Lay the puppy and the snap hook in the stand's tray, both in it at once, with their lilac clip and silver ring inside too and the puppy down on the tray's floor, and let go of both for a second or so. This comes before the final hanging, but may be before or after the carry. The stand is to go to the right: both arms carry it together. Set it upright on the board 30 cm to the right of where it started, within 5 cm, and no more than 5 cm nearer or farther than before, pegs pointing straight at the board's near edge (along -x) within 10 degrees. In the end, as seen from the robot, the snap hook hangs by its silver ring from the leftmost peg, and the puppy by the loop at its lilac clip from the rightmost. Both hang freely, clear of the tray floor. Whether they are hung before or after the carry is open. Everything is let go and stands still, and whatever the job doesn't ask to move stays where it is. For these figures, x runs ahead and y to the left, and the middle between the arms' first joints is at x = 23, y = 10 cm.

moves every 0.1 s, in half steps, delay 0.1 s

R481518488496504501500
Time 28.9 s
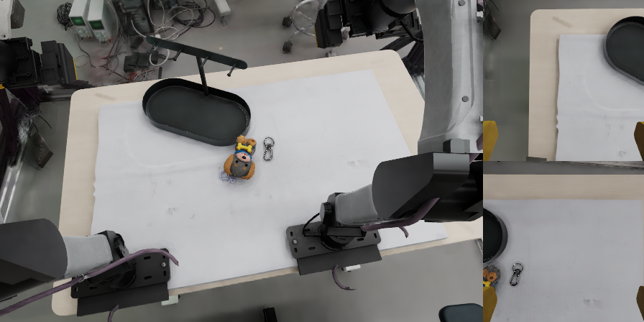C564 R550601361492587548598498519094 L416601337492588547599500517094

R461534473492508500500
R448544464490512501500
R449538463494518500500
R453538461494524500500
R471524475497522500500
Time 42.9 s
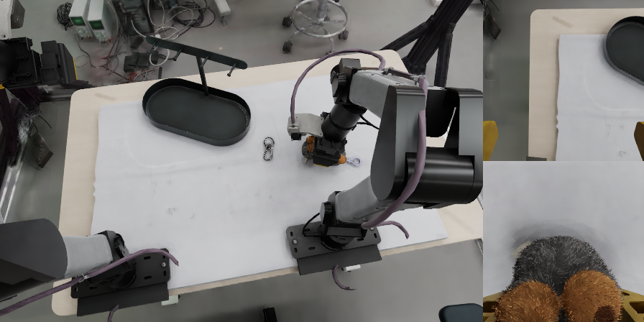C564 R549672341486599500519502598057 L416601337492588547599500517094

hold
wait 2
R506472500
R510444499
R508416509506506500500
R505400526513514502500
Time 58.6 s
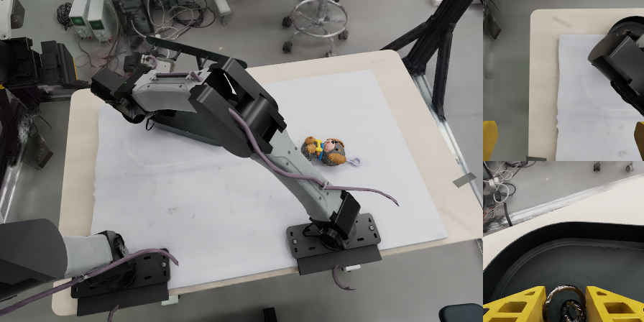C564 R454667384519564574597500476025 L416601337492588547599500517094

R512534495485496498490
R510532496487496498490
R513530499487496498490
R513532499487498498490
R512530495489498497490
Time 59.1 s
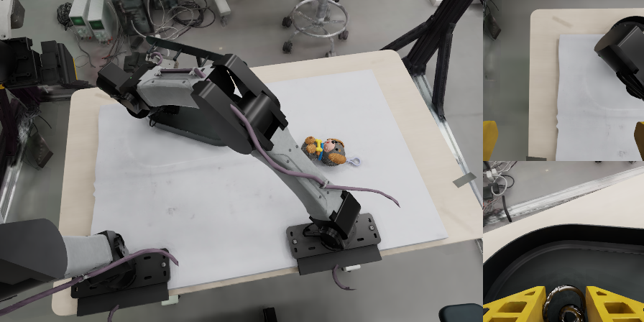C564 R456669386518568571597500476025 L416601337492588547599500517094

R509528489490498495490
R505522487492496497490
R505518487493496498490
R505518487493496498490
R506518486492498497490
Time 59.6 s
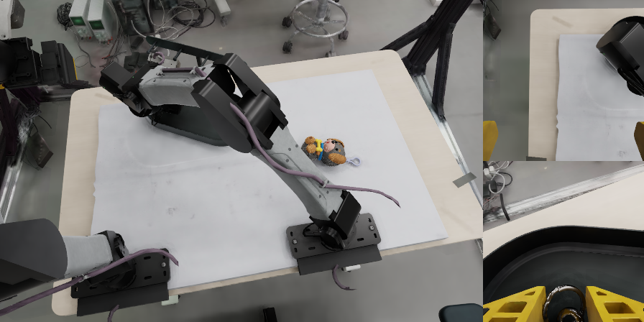C564 R456671386518569571597499476025 L416601337492588547599500517094

R503512489493498498490
R502506493
R502504496
R503502497
hold
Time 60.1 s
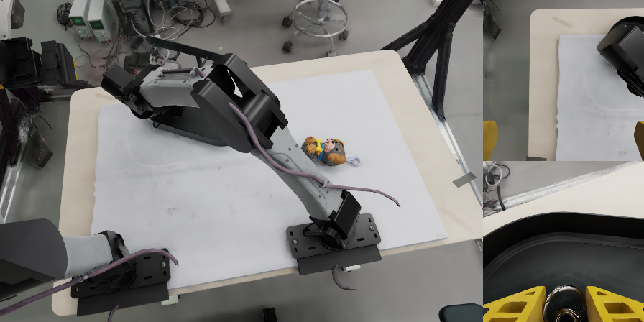C564 R457673385518571568597498477025 L416601337492588547599500517094

hold
hold
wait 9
R500498500501500501517
R500496500501500501517
R499496501501500501512
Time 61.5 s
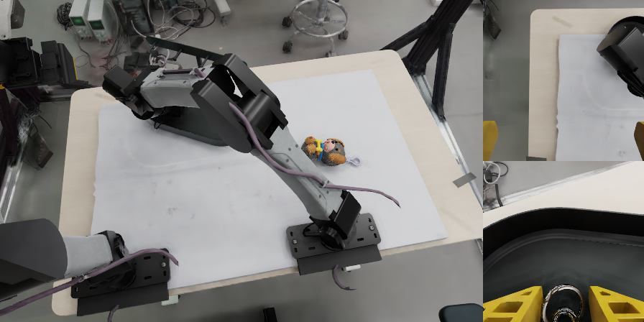C564 R458674385518571568597497477035 L416601337492588547599500517094

R496492501
R496492501
R496492501
R492480494504500502500
R486468485508500500500
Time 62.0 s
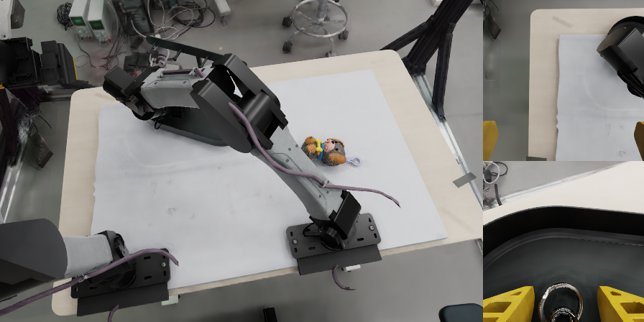C564 R458674385518571568597497477041 L416601337492588547599500517094

R480456472518500499500
R473442465530500497500
R468428451533500497500
R470420446533502497500
R482428457526506498500
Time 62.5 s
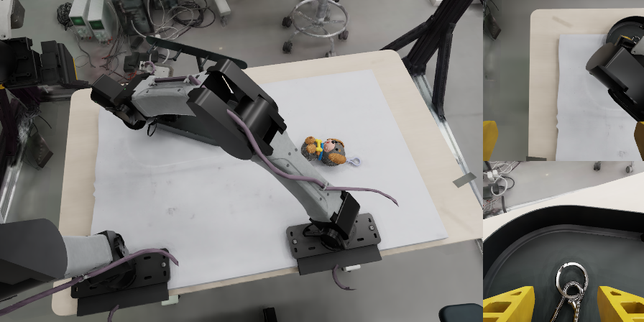C564 R454668379519563575598495479041 L416601337492588547599500517094

R500426459518506505500
R513422458512506510500
R526416449508506512500
R544438448502506511500
R558468451498508510500
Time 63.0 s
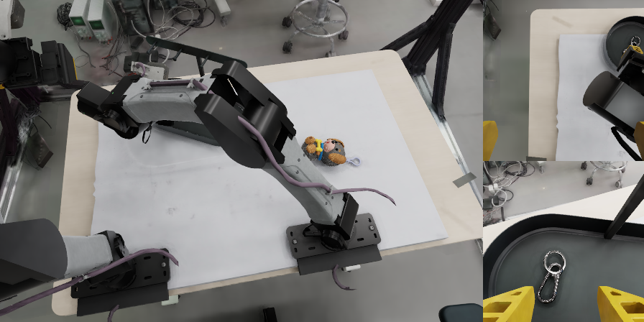C564 R457655370521558579597495478041 L416601337492588547599500517094

R571490453493508507500
R548500466493506507500
R549502468493506507500
R558502465491506508500
R571504459488506508500
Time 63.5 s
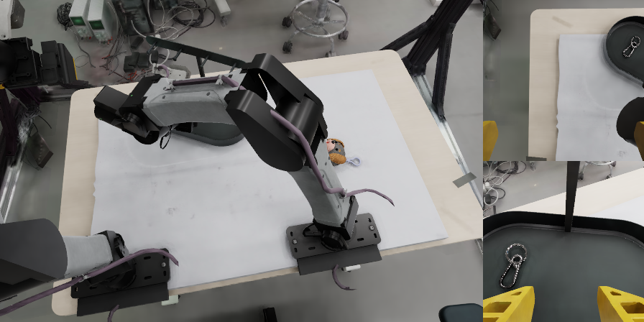C564 R470652362523561576597495475041 L416601337492588547599500517094

R546498471493506510500
R549500474493508510496
R562508473491508508500
R578508466488508508500
R553502478491508508500
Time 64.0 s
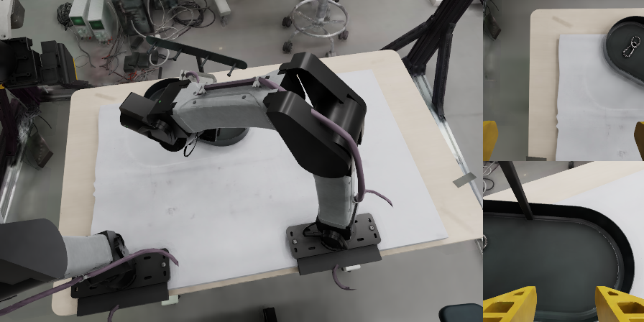C564 R484651355523566572596496473038 L416601337492588547599500517094

R552506479491508508500 L504514510503504500493
R565516478488508505500 L508528523504510499493
R576520476486508505500 L512538525504514499500
R558524495487506507500 L521548532504520499487
R542534510487504507500 L527556541507526499487
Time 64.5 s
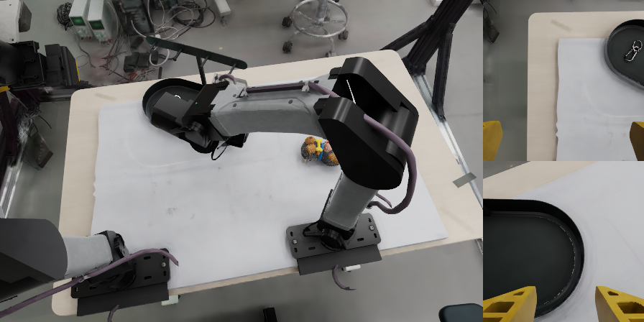C564 R498651352524570567595498468038 L415606342493587549599500515084

R535544517484500501500 L531560542507530499494
R528546515485498498500 L532562541509532497488
R518542519485496498500 L532564544509532497488
R511540520487496498500 L534566542509532497494
R508532512489496497500 L535568547506534497487
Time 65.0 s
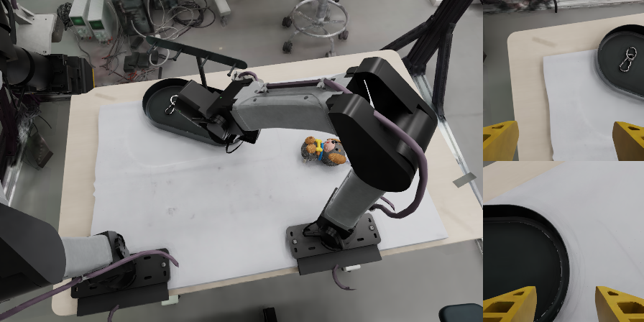C564 R504657357522575563594502465038 L419619352500583556600500500064

R504528499489494494500 L535574547503534497487
R503526494490496493500 L535576547503534497494
R502522496492498494500 L535576544506532497488
R502522496493498495500 L535576544506532497488
R502522496493498495500 L535574541503530497494
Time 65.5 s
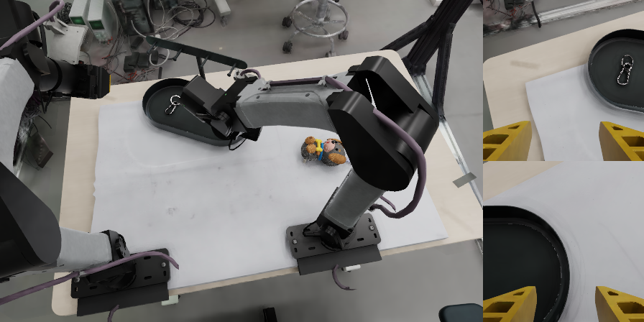C564 R505658358521576561594501467038 L422632363510579560599500483043

R502518496494500497500 L538574541503528497495
R501512499 L540572540503524497500
R501506499 L542572537500518497500
L540570534497514497500
L530552521496510498500
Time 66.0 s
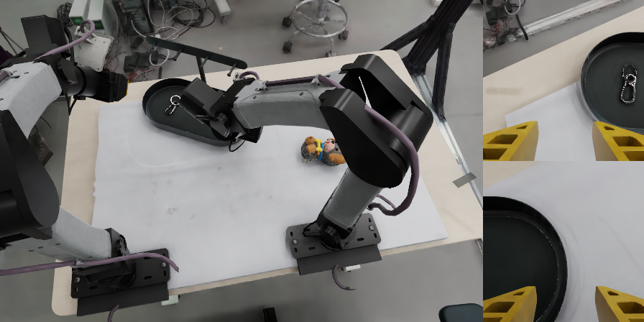C564 R505661357522577559594499467038 L428646373518577561596501471036

L526546517496506498500
L525540518
L525544518
L518544511
L515538508
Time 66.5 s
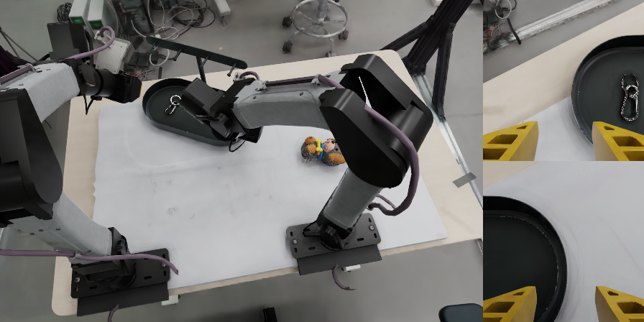C564 R505661357522577559594498467038 L432653378521577561594501467036

L512532508
L511530506
L510530505
L510528505
L513528505
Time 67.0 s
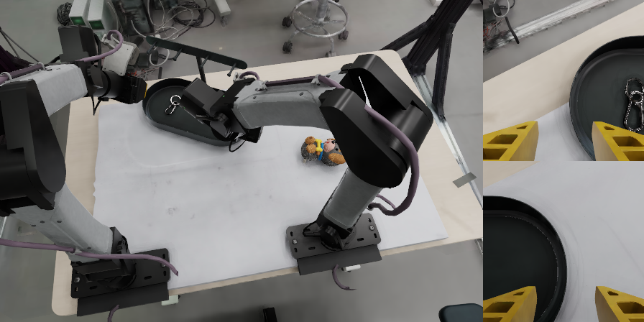C564 R505661357522577559594498467038 L434657381521577560594500467036

L511524503
L508520500
L506516497
L506512497
L506514497
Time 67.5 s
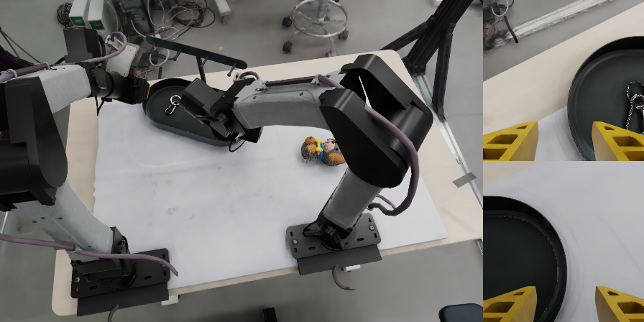C564 R505661357522577559594499467038 L435659382521577560595500467036

L506514497
L504512496
L503508497
hold
hold
hold
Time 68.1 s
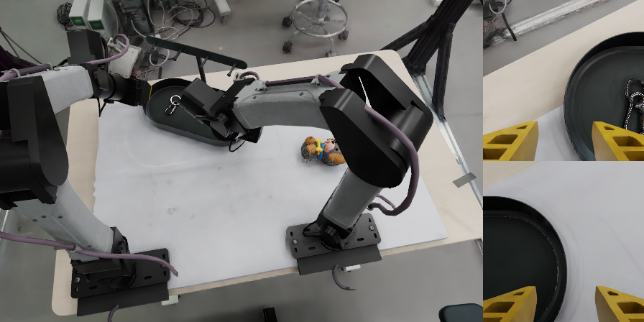C564 R505661357522577559594499467038 L435660381521578559595500467036

hold
R502516511500502500500 L505516512
R505528520499506499500 L509528522
R508528517500506497500 L508528517
R508522517 L505522517
R506516519 L502510523503496500500
R508516520 L503508524
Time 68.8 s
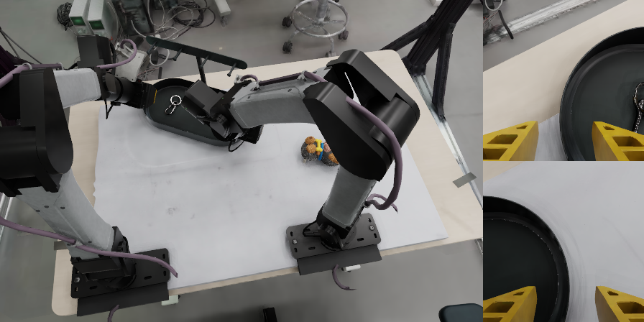C564 R505666360523577559593499464038 L437666384521579558594499467036

R508514512 L502502520
R505510512 L501498521
R505510512 L500494524
R504512513 L502494526
R505514512 L502494528
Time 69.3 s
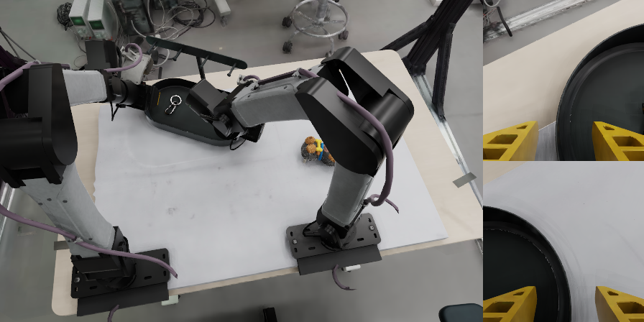C564 R506669363524577559593500462038 L438671385520579557595498468036

R505512512 L500492530506500500500
R504508507 L499486525506500500500
R503504503 L499482523506500500500
R499502501496496498495 L498478521508500500495
R499500501497496500495 L498478521508500500495
